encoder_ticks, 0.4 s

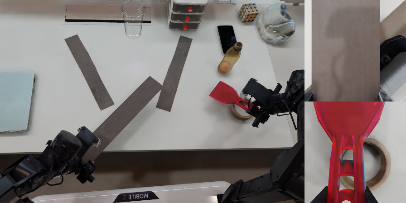R joints -32 91 67 -55 -20 -79, 300 -418 94, 30 20 -93, 74 -66 10, 36. L joints -44 53 35 -45 -2 0, 167 152 88, 32 -28 -90, -69 -73 -2, 64. Camera -3 10 859, 41 -10 -91, -8 -99 7
1679,3086,2814,1419,1821,1148,36,1545,2647,2447,1539,2021,2049,64

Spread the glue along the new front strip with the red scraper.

1638,2957,2642,1581,1803,1466,20,1948,2542,2506,1375,2131,2245,50
